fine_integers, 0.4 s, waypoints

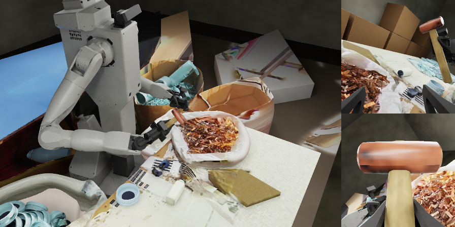R 449 -235 276, 46 88 13, 75 -30 -59, 29. L 412 77 170, 56 -81 18, -79 -46 42, 69. Camera 886 -1454 1222, -28 78 -56, 94 34 0
44899,-23496,27592,-15082,-3468,-11410,2897,41242,7698,16981,15005,-4034,14249,6873

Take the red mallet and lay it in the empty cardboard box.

45423,-11054,27870,-11460,-3397,-11567,0,40518,3453,18277,12223,-3806,12938,6990
